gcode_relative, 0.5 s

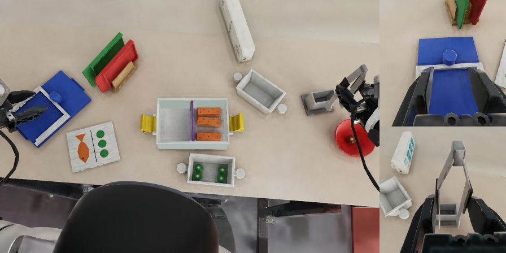R 376 -290 131, 80 32 -51, 38 -93 0, 35. L 272 345 53, 64 -50 -59, -61 -79 0, 41. Camera 76 -27 682, 30 5 -95, 17 -99 0

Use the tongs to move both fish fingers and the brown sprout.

T1 G91 G1 X12.6 Y12.0 Z-3.1 A-0.7 B1.3 C-1.0 S31.6
T2 G91 G1 X0.0 Y0.0 Z0.0 A0.0 B0.0 C0.0 S41.7
